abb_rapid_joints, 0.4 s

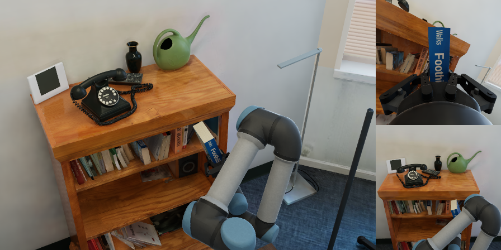R joints -242 -31 144 -297 -39 -16, 456 -169 149, 98 -20 6, -20 -92 34, 45. Camera -824 603 1450, 71 -36 -61, -45 -89 0
MoveAbsJ [-242.5,-31.1,143.5,-297.2,-38.9,-16.0], vmax, fine, tool0;
g_MoveTo 45.1;

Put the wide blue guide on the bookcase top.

MoveAbsJ [-247.1,-61.4,150.1,-279.9,-28.3,-53.8], vmax, fine, tool0;
g_MoveTo 5.7;
